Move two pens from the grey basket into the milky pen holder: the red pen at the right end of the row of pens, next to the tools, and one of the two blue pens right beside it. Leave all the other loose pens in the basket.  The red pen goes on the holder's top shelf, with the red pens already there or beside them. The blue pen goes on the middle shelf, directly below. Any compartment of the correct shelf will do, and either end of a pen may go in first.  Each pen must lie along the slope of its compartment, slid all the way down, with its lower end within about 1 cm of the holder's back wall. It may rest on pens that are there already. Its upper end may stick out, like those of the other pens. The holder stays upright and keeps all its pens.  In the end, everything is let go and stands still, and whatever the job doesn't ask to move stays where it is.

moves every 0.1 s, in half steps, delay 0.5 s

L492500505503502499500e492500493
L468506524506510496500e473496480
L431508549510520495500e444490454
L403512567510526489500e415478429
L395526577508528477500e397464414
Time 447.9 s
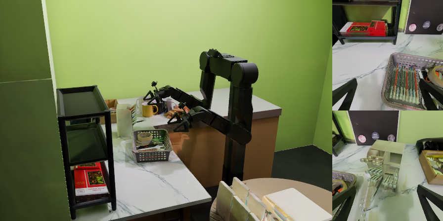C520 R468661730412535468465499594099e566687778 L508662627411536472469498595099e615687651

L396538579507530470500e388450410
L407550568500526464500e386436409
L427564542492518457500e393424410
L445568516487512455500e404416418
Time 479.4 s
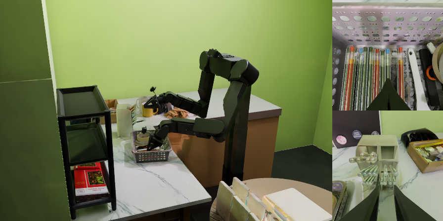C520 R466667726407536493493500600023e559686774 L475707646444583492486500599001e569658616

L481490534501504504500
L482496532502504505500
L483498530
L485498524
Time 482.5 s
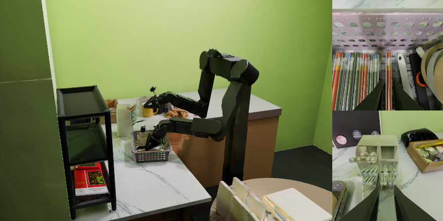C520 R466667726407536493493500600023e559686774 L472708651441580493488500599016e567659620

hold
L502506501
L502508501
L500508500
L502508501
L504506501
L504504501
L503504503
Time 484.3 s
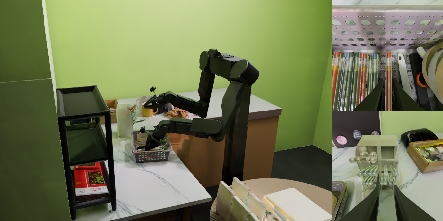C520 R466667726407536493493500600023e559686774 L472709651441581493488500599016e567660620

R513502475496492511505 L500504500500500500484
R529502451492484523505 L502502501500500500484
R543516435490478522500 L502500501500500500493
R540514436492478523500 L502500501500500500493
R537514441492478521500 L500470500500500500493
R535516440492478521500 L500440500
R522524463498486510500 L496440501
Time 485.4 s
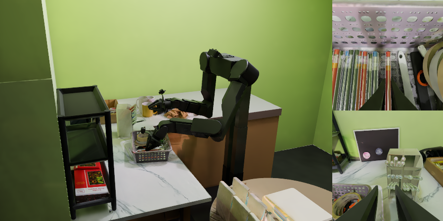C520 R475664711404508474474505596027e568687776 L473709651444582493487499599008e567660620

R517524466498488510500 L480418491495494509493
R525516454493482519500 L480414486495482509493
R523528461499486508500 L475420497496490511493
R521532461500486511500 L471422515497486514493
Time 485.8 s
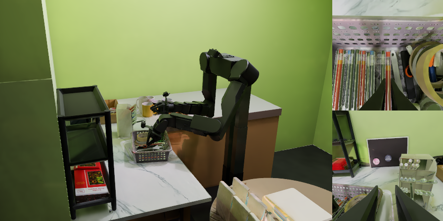C520 R479665704406496466466505594027e570688776 L474700654445583495487498599008e565657618

R526518452494482521500 L474428514496470511493
R525526437494478521500 L466422522495468513493
R514528439497480520500 L461424520495470513493
R498522459500488511500 L473452505495480509493
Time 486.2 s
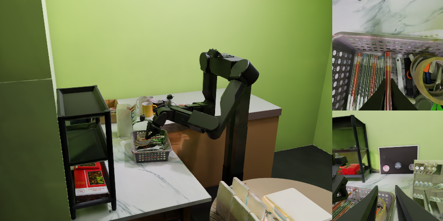C520 R484665696411484457456505590027e571688776 L472689650445583488479500598008e561653617

R489514466 L479466494496486505493
R489508466 L485472488496486505493
R492506459 L479464492495488507493e468460505
R490504464 L480464501495492507493e468460505
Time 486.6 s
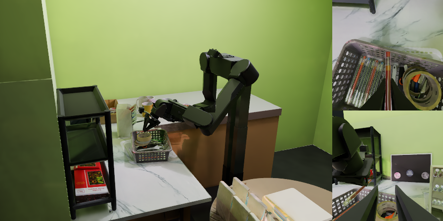C520 R491667687421468448445501583027e571688776 L469678653444579475459500591008e554650623

R491506473 L482464498493494506493
R489504479 L485470495496494505493
R490502479 L487474495496494505493
R490502479 L485470495496494505493
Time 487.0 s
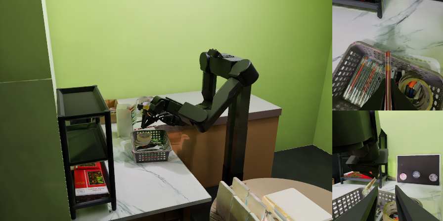C520 R491669681423466445442500581027e568688772 L467674653446578469449499586008e548647627

R491502478 L484470496496494505493
R490502479e472496490 L484470496495494507493
R490500488e472496496 L486474497496498505493
R493498491 L489478496
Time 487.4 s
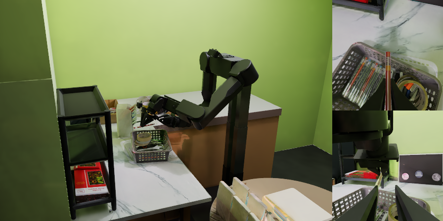C520 R491670676423467445442501581027e567688768 L466672654447578466445499583008e544643628

R489504502 L489478494
R489506502 L490478492
R489506502 L489478494
R489506502 L492482493
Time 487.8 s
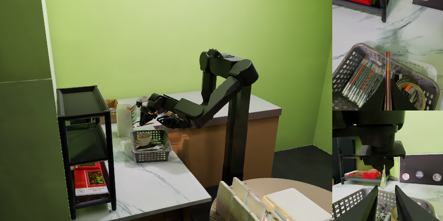C520 R491671674423466446443500582027e566688766 L465671654448577463442499581008e543641629

R491504501 L497492497
R496500501
hold
hold
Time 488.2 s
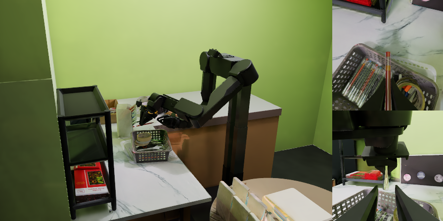C520 R491670673424466445442500581027e565688765 L465670654448577463442500581008e542641629

hold
R476498478
R455496460
R455494460
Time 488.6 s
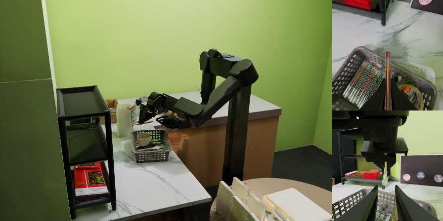C520 R490670673424466445442499581027e563688765 L464668654447576462442500581008e542640629

R477494475
R490504492
R494506498499502497472e485496499
R494496498498502499472e487496500
R502492494501498503486
R497496501499500502492
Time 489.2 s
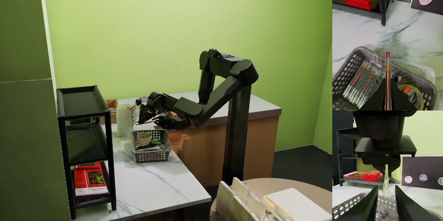C520 R483669667425465444441498581027e557687761 L464668654447576462442500581008e542640629

R499496502499500502492 L502504501
R499496502499500502492
L502502501500500500519
L502502501500500500519
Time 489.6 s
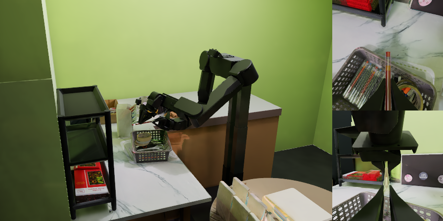C520 R482670666423466445442500581008e555686760 L464668654447576462442500581008e542639629

L503474499500500500516
L504446495
R500492530502506494492 L503440480
R500484558505510487492e507502545 L510456466497500508500e505456457
R504470582502512488492e515502563 L525488462e515472454
R510478559501506492492 L518494475
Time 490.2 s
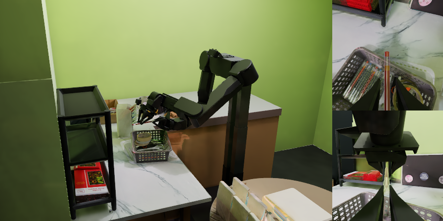C520 R483670666424466445441500581008e555686760 L464668654448577462441500581024e541638629

R523476549500508487492 L513480477
R525468554502512482492 L518482475
R530452564502514484492 L524482464
R529448566502516484492 L523484460e521472454
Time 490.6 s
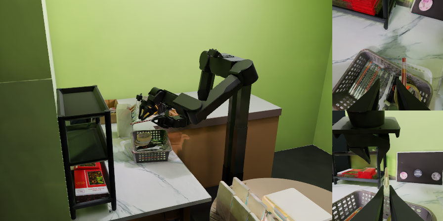C520 R480669673419472448446500584008e556686764 L466662651448576462441499580025e540632624

R530444564502516482492 L523484466e520470458
R533444561502514482492 L521476467497504503500
R524458541499508491492 L514482480
R521462542500510489492 L507488492
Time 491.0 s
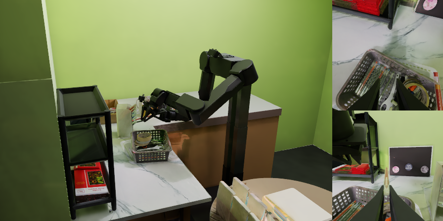C520 R483665683413484453452502588008e559687770 L470661646447576462441500581025e543630619

R523464553505516481492 L501490503
R527446561501516481492 L501490504
R528438557498516482492 L499490502e496480494
R523442560501518481492 L499490502e496476494
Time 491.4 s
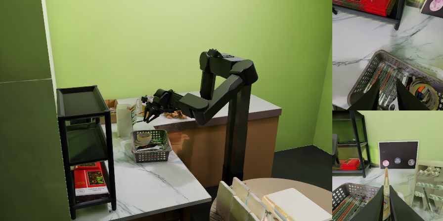C520 R487657693408497461461502592008e563687773 L473660640448576462441500581025e547627613

R520442556498516482492 L499484497
R511436557499516485492 L501496496
R505432562500520483492e456494452 L501502496
R504440553498518487492e460492451
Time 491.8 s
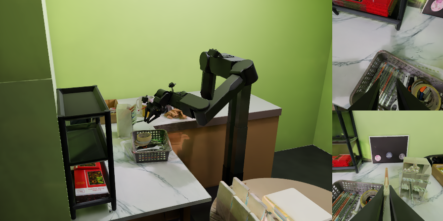C520 R490650703405512471471501596008e564688771 L474660639448577462441500581025e548626611

R481458546496512492492
R462488550500512489492
R458494544502510494492
R460504528e496498501
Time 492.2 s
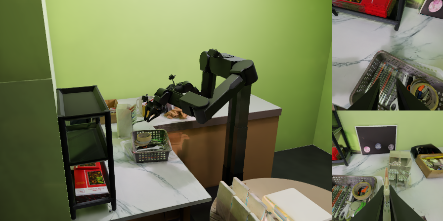C520 R494642714406529484483499598008e563688765 L474658639447576462442500581025e547624611

R463518514e513504498 Le496486499
R466528511498502493492 Le496486499
R473528505500500494492 L498494499
R476522508
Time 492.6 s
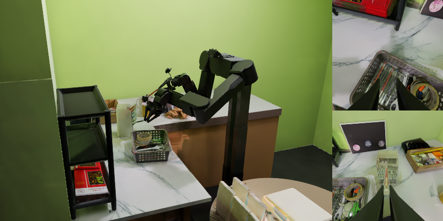C520 R490635723407536492492500600008e555686760 L474659639447576462442500581025e547624611

R480518508
R483516506e506502500
R483514505e508502496
R485516505
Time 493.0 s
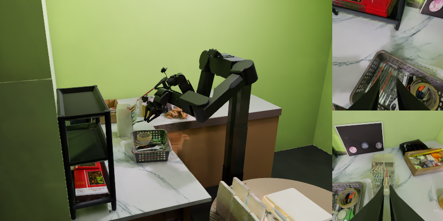C520 R483636725407536492492500600008e554686761 L474658639447576462442500581025e547622611

R487516502
R491514501
R495510502
R497506501
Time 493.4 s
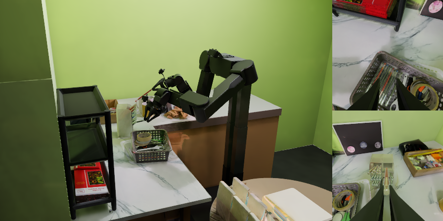C520 R479638727407536493492499600008e553686763 L474658639447576462442500581025e547622611

R497506501
R497506501
R497506501
R500504500
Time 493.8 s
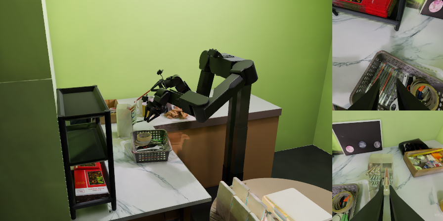C520 R477640727407537493492500600008e554686763 L474658639447576462442500581025e547622611

hold
hold
R484520498
R469538497501498496492
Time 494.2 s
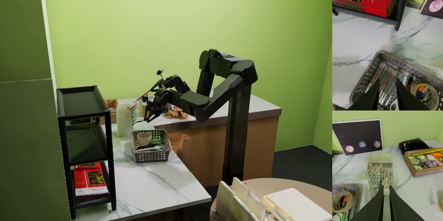C520 R477640727408537493492500600008e554686763 L474659639447576462442500581025e547622611

R453558500505500493492
R446560502
R464548500502500494492
R462546499502500494492
R456540499
R461542501
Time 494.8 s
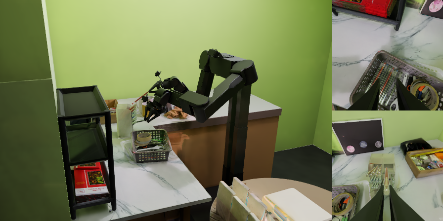C520 R474642726408537491491501600008e554686764 L474659639447576462442500581025e547622611

R466530500
R467518498e479494510
R468518499e478492509
R475516499
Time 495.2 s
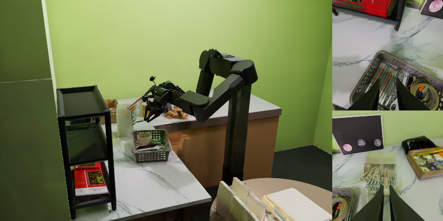C520 R465651726408538491491501600008e553685766 L474658639447576462442500581025e547622611

R483510494
R485506495
R487504495
R487506495
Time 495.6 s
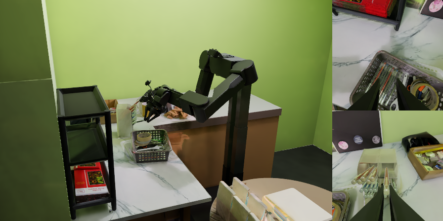C520 R458658726408539492492501600008e552685767 L474658639447576462442500581025e547622611

R486506497
R486506497
R487502500
R491498501
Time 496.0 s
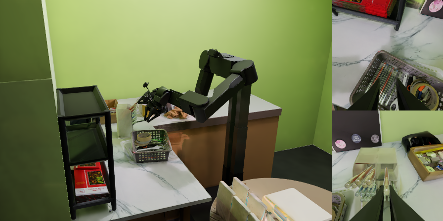C520 R455661726409540492492500600008e550684768 L474658639447576462442500581025e547622611

R494494500
R496492501
R496492501
R496492501
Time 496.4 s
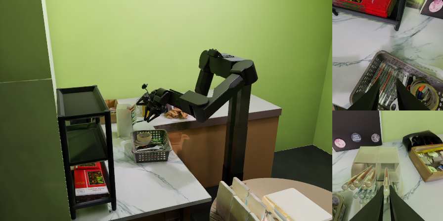C520 R453663725409540492491500600008e550684768 L474658639447576462442500581025e547622611

R496492501
R498494499
hold
hold
R500500500502500501516
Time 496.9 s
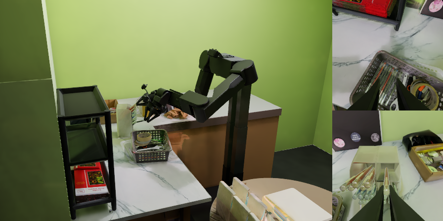C520 R453663725409540492491500600008e549684768 L474658639447576462442500581025e547622611

R500498500500500500516
R504498499500500500514
R506496500
R532486501
R550480503
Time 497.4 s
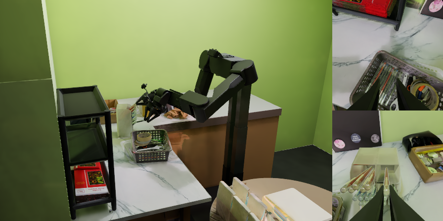C520 R452663725408539492491500600009e549684768 L474658639447576462442500581025e547622611

R557472502
R542490496
R536494494
R536494494
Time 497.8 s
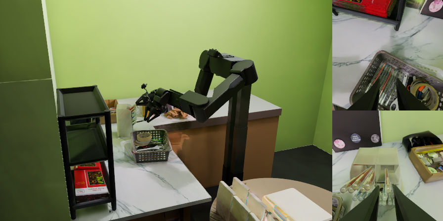C520 R453663725409540492492500600023e549684768 L474658639447576462442500581025e547622611

R539492493
R532494493
R530496494
R530500494
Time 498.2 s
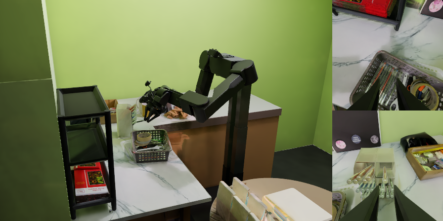C520 R459658727408539493492499600023e552685769 L474658639447576462442500581025e547622611

R530498494
R528498493e512502507
R524498494e508502507
R519500494
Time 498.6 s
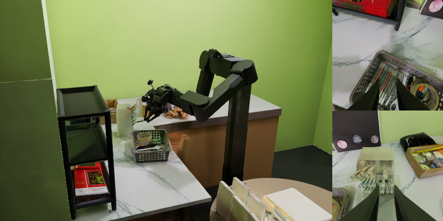C520 R463656727408539493492499600023e554685770 L474658639447576462442500581025e547622611

R515504501
R513506500
R511506500
R511506500
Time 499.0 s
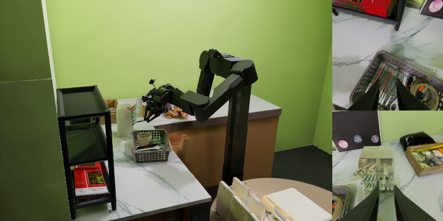C520 R466655727408539493492500600023e555686770 L474658639447576462442500581025e547622611

R511504500
R509504499
R504500499
hold
hold
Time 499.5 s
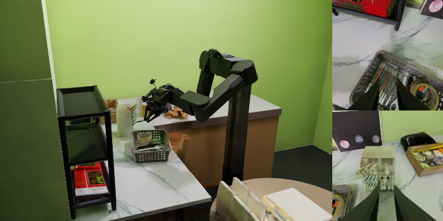C520 R467655727408539492492500600023e555686770 L474658639447576462442500581025e547622611

hold
hold
hold
hold
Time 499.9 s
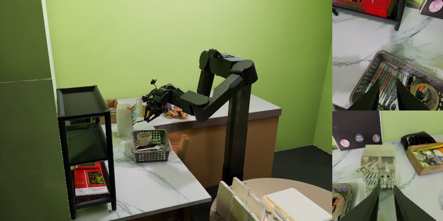C520 R468656727408539492492500600023e556686770 L474658639447576462442500581025e547622611

hold
hold
hold
hold
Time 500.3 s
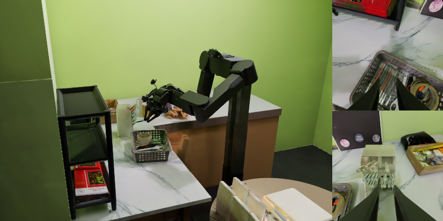C520 R468656727408539492492500600023e556686770 L474658639447576462442500581025e547622611

hold
hold
hold
hold
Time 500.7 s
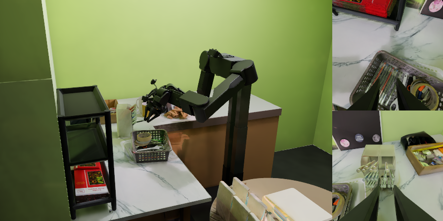C520 R468656727408539492492500600023e556686770 L474658639447576462442500581025e547622611

done
